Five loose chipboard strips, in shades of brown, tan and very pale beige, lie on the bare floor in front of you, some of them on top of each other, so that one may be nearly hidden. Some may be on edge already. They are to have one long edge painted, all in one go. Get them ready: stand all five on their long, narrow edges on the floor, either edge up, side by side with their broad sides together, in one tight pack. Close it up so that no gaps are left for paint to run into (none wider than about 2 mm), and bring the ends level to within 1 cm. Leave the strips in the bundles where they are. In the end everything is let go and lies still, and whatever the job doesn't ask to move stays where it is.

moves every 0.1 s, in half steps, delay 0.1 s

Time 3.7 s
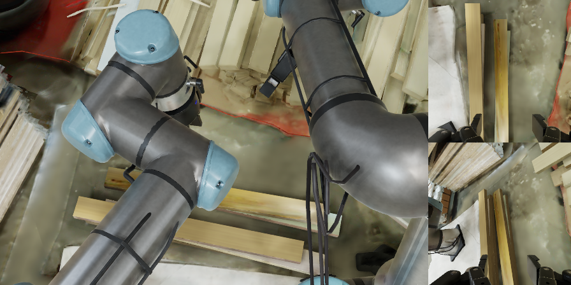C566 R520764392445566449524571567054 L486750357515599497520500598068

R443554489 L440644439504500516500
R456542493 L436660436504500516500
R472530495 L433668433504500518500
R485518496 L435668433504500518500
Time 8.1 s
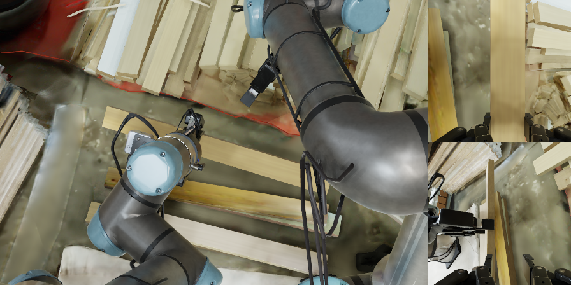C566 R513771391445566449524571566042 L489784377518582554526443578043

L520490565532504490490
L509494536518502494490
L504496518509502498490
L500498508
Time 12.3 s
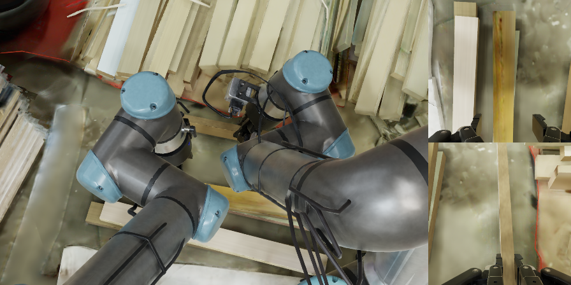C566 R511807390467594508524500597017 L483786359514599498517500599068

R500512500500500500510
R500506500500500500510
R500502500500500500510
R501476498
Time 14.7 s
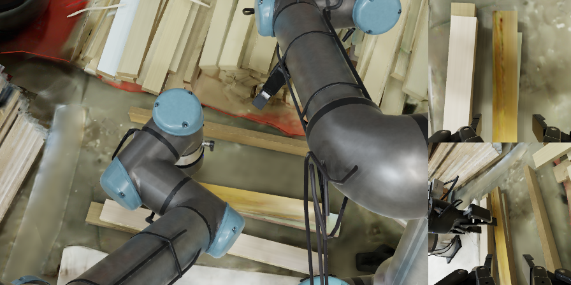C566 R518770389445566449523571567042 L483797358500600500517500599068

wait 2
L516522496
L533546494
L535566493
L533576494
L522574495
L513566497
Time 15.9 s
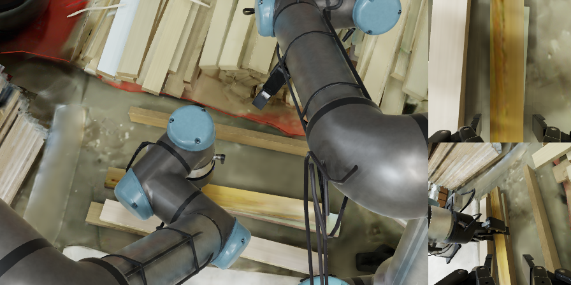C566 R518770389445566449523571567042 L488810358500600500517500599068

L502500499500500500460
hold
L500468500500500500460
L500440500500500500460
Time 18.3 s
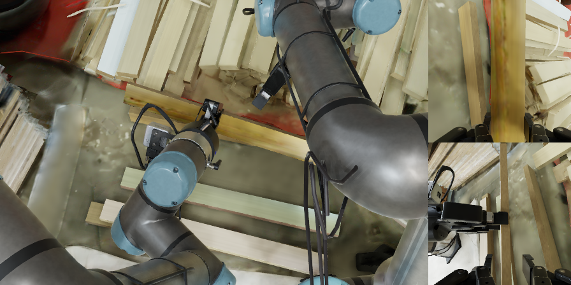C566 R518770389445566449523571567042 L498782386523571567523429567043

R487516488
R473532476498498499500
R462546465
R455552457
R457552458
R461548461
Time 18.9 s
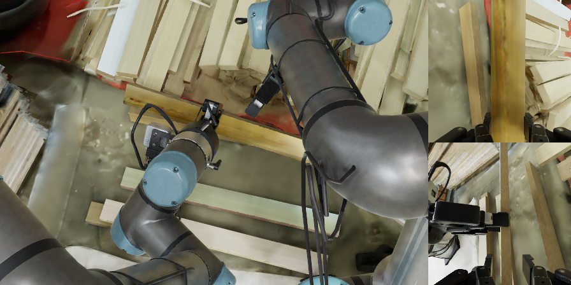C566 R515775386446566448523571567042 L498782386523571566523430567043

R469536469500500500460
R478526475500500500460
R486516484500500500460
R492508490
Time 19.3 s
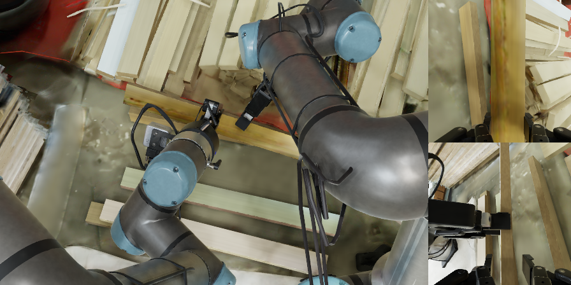C566 R510780382446566448523571567027 L498782386523571567523430567043

R496504493500500500473
R497502495500500500484
R499502496500500500484 L501496498502500501519
R499502496498500499483 L499494496502500501519
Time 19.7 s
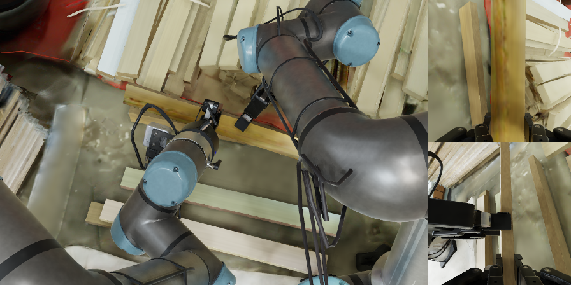C566 R510780382446566449523571567017 L497782386522571567523430567043

R499500496 L498488491502500499519
L496482484501500498519
R499504498514498493490 L479466455492502500515
R499508498530496489490 L462454426481502501500
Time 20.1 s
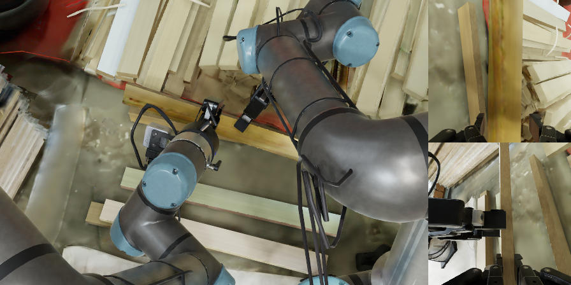C566 R510781381446566448523571567017 L497780385523570567523429567062

R498512499555494481490 L442478414457506499507
R496516499572492478490 L427510410434508499507
R496518501586490473490 L413542415417508494507
R495518503594490473490 L408560418405506491507
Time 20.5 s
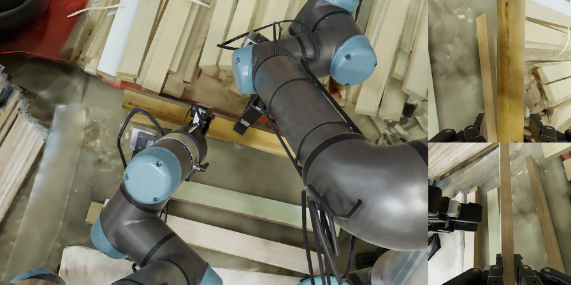C566 R509783381453581464525552582017 L490779376524582552525443578067

R495534503596490474490 L407568422400504488500
R495552505593490475490 L408570424399500484500
R495584503573492482490 L420562433409498484500
R497612503551496489490 L430552442421494485500
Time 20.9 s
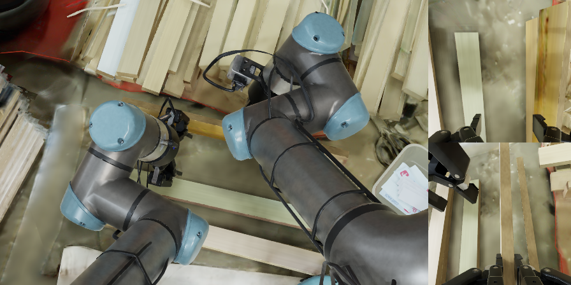C566 R509788381464593496525514596017 L479787367528595515525478594069

R498616501531498494490 L453536461445494488500
R500614500518500496490 L470522473465496493500
R501592498509500498490 L483514485481498495500
R502572499 L492508492490500497500
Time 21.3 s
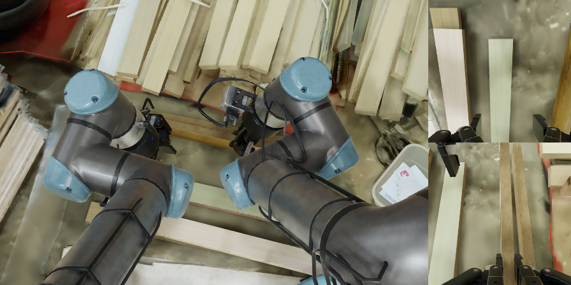C566 R508802382467594508524501597017 L474791362533594495522498598069

R502548499 L495506495
R502528501 L497504497
R500518500500500500514 L499504498
R500512500500500500510
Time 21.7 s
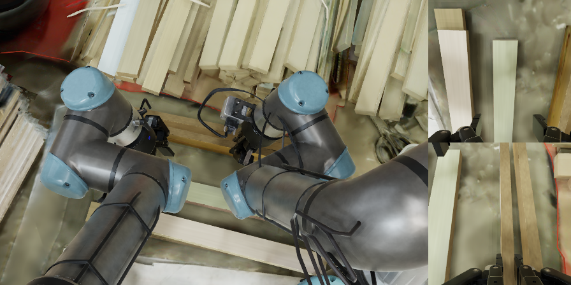C566 R508807381467594508524500597017 L473791362533594493522500597069

R500506500500500500510
R500502500500500500510
R500474500
R500448500
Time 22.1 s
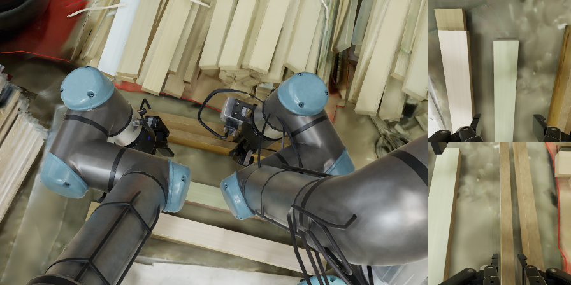C566 R508808381467594508524500597026 L473792361533594492522500597069

R508408502491500502500
R514374504484502504500
R533366509462506511516
R549366511442508516516
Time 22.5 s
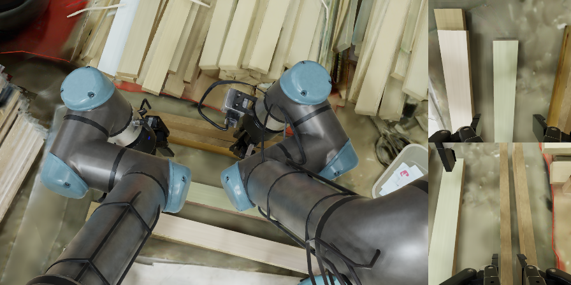C566 R509797382466594504524504597026 L473792362533594493522500597069

R562376514424512521516 L522510495503500513500
R572384517415514525516 L544522491505500526500
R573392519410514528500 L573536484510500542500
R575396522409516530500 L594546479513500553500
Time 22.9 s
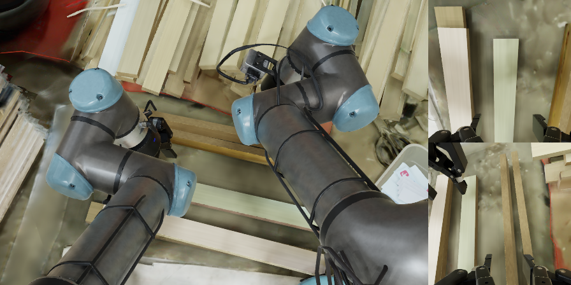C566 R517783383458588477527536589042 L477793361527596493522500597069

R567410520422514529500 L594546479513500553500
R557422517433512526500 L590544480513500551500
R540444513454510519500 L566532486509500536500
R527464509470506511500 L542522490506500524500
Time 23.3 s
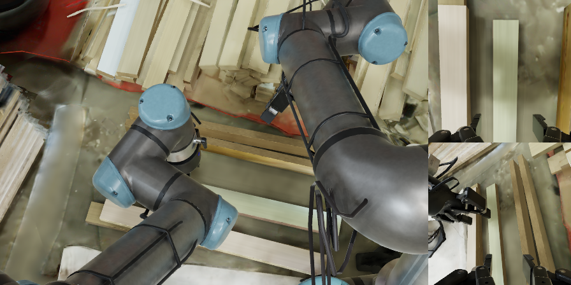C566 R524773385448571454525565571042 L488799358506600499522500597069

R515480506484504506500 L522512494503500513500
R507490504493502504500 L511506497502500507500
R503496503 L506504500
R504498501
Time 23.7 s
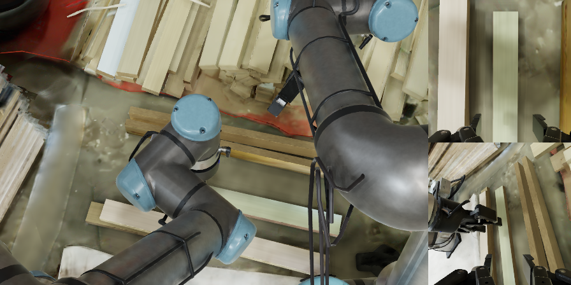C566 R526770386445567450525571567042 L491800358500600500522500597069

hold
hold
hold
hold
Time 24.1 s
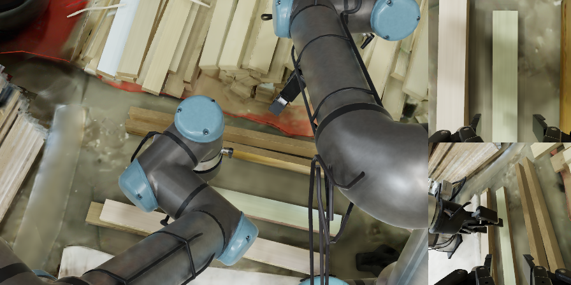C566 R526770386444566450524571566042 L491800358499600500522500597069

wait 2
L514522495
L531548492
L534566490
L533576492
L522574494
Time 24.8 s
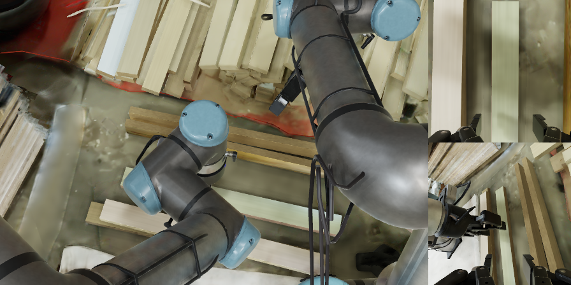C566 R526770386444566450524571566042 L494806357500600500522500597069

L514566495
L507548496
L505532497
L502516499500500500460
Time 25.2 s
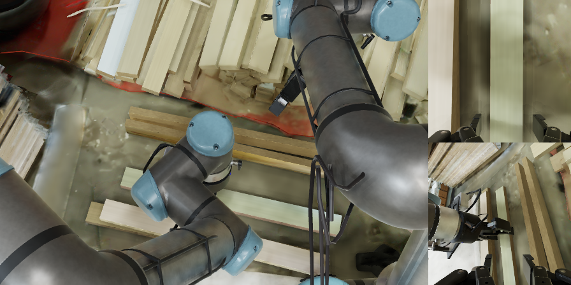C566 R526770386445566450524571566042 L495813357500600500522500597069

L502504499500500500460
L501500498500500500460
hold
L501470498500500500460
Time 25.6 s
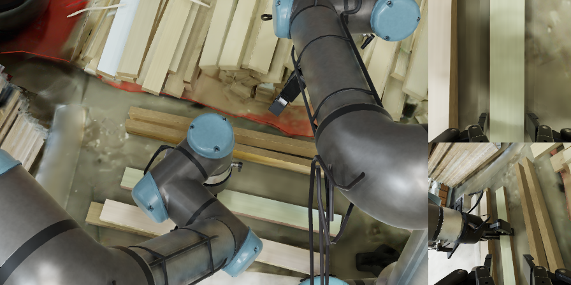C566 R526770386445566450524571566042 L495814357500600500522500597043

L501440498500500500460
L506396510509500498460
L510358523518502496460
L520360551540506490490
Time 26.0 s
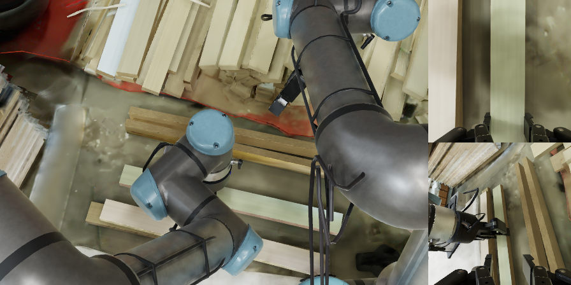C566 R526770386445566450524571566042 L495808357500600501522499597043

L528370576560510485490
L535394594576514479490
L540412606587516475490
L541426610590516472490
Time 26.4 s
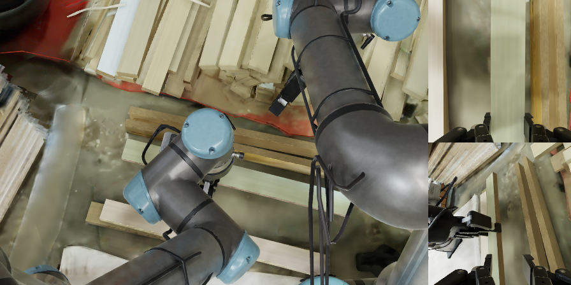C566 R526770386445566450524571566042 L499792366507596526526473593043

L541432610591516470490
L535442594579512473490
L529452578566510478490
L518466550545506485490
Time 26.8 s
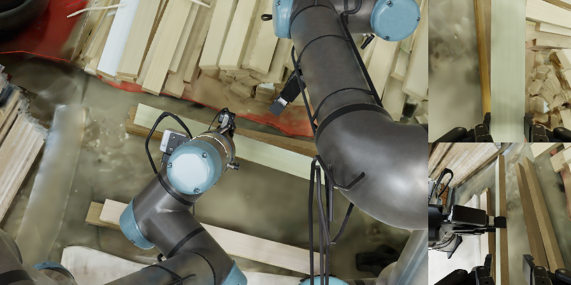C566 R526770386445566450524571566042 L504785379520579557526439575043

L511478530529504491490
L506488516516502496490
L502494507509502498490
L501496502
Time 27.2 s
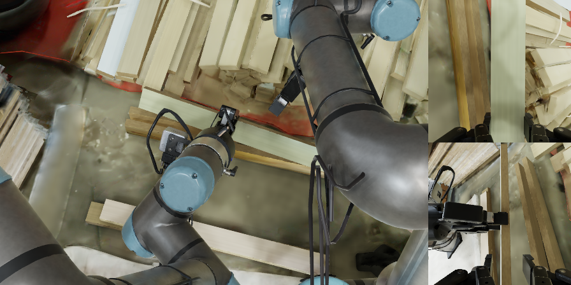C566 R526770386445566450524571566042 L505782383524571566525430567043

hold
hold
hold
hold
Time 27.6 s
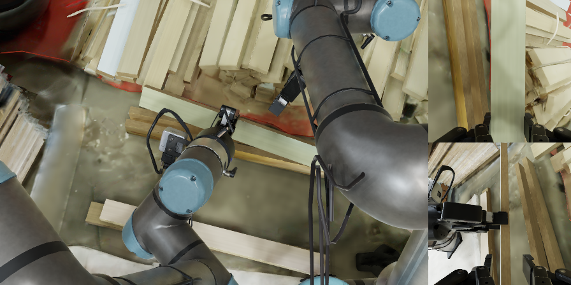C566 R526770386445566450524571566042 L505782383524570567525429566043

hold
R487516488
R473534476
R462548465
R455554459498500501500
R455552459
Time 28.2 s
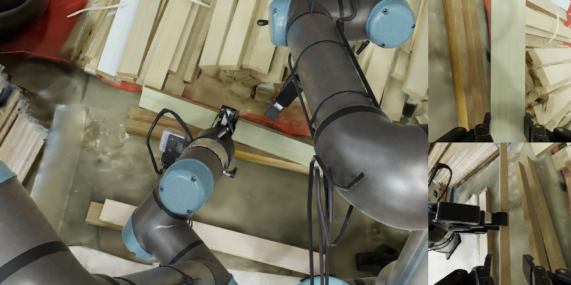C566 R524773384444566450524571566042 L505782383524571566525429566043

R459548460
R469536469498500499460
R477526477500500500460
R486516484500500500460
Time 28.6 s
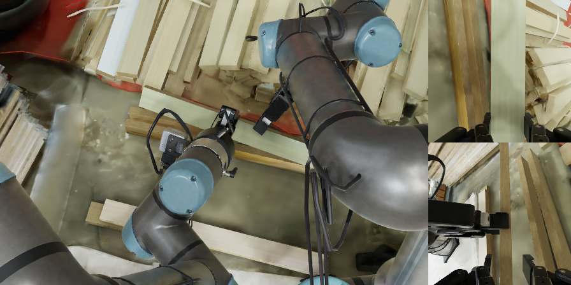C566 R519779380444566449524571566042 L505782383524571566525429566043

R492508490
R495504495500500500472
R497502495500500500484
R497502495498500499483 L500498500500500500518
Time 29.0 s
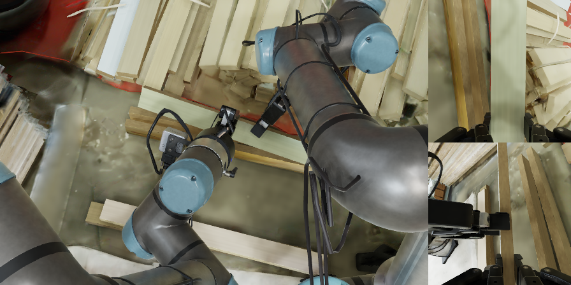C566 R518781379444566450524571566017 L505782383524571566525429566043

R497502495498500499483 L501496498500500500518
R499500496 L498490491501500498518
R499500496 L495482486501500498518
R492504492514498493490 L483462454494500500515
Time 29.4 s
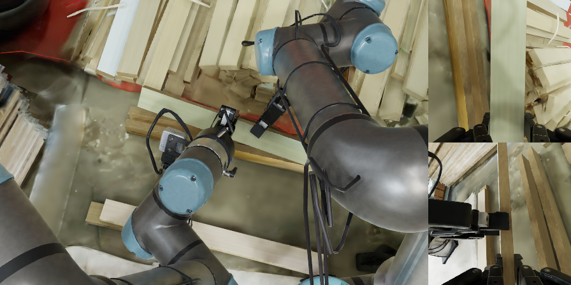C566 R517781379444566449524571566017 L505781383524571566525429566053

R484508490530494487490 L467450423487500503500
R474512483555490481490 L445468386464498509507
R464514480573488476490 L428494359443498514507
R457516476586486473490 L415524343422496514507
